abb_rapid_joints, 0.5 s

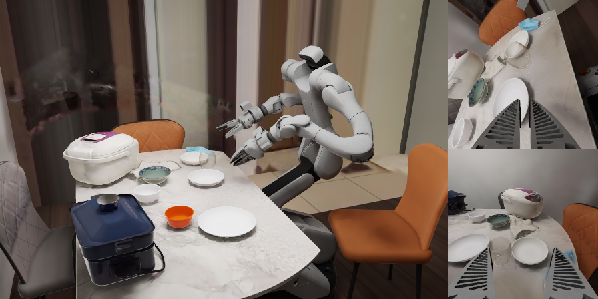R joints -144 4 9 -166 5 -24 7, 349 -265 159, 92 -1 -38, 0 -100 1, 119. L joints 82 58 23 -156 22 44 -43, 393 9 95, 52 -56 -65, -79 -2 -62, 17. Camera 1067 1677 817, -33 -88 -34, -94 35 0
T_ROB_R: MoveAbsJ [-143.9,4.0,9.2,-166.2,4.9,-24.4,6.8], vmax, fine, tool0;
T_ROB_R: g_MoveTo 119.4;
T_ROB_L: MoveAbsJ [81.8,57.8,22.8,-156.3,22.3,44.0,-42.7], vmax, fine, tool0;
T_ROB_L: g_MoveTo 17.1;

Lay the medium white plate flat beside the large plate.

T_ROB_R: g_MoveTo 119.2;
T_ROB_L: MoveAbsJ [74.2,52.7,33.6,-148.0,26.5,42.2,-42.0], vmax, fine, tool0;
T_ROB_L: g_MoveTo 29.4;
